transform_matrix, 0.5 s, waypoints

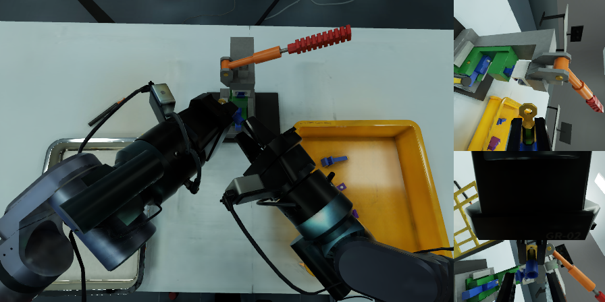R 290 -21 222, 77 64 -3, 30 -31 90, 31. L 322 14 225, 69 -59 -42, 29 -31 91, 12. Camera 139 14 612, 29 0 -96, 1 -100 1
right matrix: -0.565 0.297 0.770 0.290 0.704 -0.313 0.638 -0.021 0.430 0.902 -0.032 0.222; gripper: 0.031
left matrix: 0.664 0.290 0.689 0.322 0.746 -0.308 -0.590 0.014 0.041 0.906 -0.421 0.225; gripper: 0.012

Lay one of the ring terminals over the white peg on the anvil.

right matrix: -0.564 0.295 0.771 0.307 0.705 -0.314 0.636 -0.009 0.430 0.902 -0.031 0.222; gripper: 0.032
left matrix: 0.666 0.289 0.688 0.322 0.745 -0.308 -0.592 0.013 0.041 0.906 -0.421 0.225; gripper: 0.000
